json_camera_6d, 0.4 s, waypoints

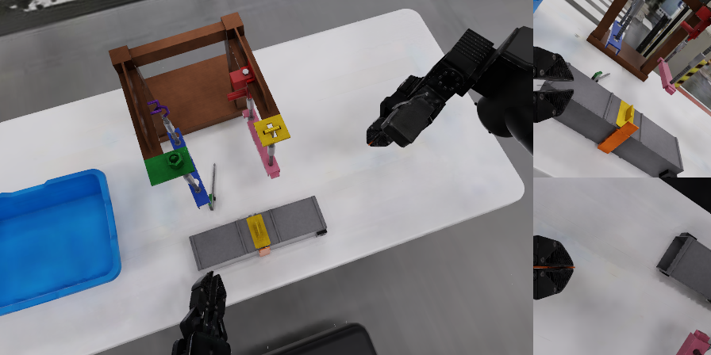R 219 -79 766, -26 35 90, -74 -67 5, 1. L -103 192 701, 1 -71 70, 70 51 50, 9. Camera 817, 0 -35 -94
{"right": {"position": [0.219, -0.079, 0.766], "rotation": [-0.624, 0.652, -0.431, -0.738, -0.673, 0.052], "gripper": 0.001}, "left": {"position": [-0.103, 0.192, 0.701], "rotation": [0.712, -0.488, -0.505, 0.702, 0.507, 0.500], "gripper": 0.009}}

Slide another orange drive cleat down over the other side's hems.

{"right": {"position": [0.155, -0.047, 0.749], "rotation": [-0.648, 0.468, -0.600, -0.634, -0.769, 0.084], "gripper": 0.000}, "left": {"position": [-0.074, 0.198, 0.711], "rotation": [0.750, -0.432, -0.501, 0.662, 0.508, 0.551], "gripper": 0.009}}
